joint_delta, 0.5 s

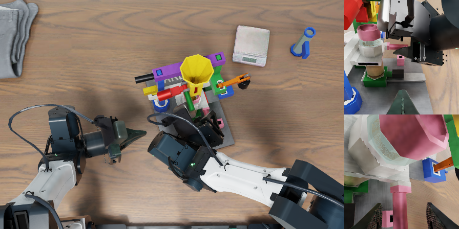R joints 58 100 48 -16 59 12, 296 -52 104, 83 -29 -47, 15 -70 70, 40. L joints 5 78 20 11 75 45, 243 111 142, 27 -94 -19, -96 -28 1, 0. Camera 22 38 925, 33 0 -95, 0 -100 0

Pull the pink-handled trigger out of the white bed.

R490502481529487468501 L500500500500499500500
